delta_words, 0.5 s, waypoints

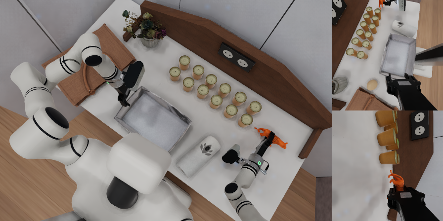R 425 1047 182, 61 37 70, 23 -93 29, 31. L -152 956 330, 20 98 -8, -36 0 -93, 61. Camera 1118, -1 96 27, 100 1 0

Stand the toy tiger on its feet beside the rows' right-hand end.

R down 11 tipaway 1 ccw 1 tipright 2 close 15 L right 0 open 1
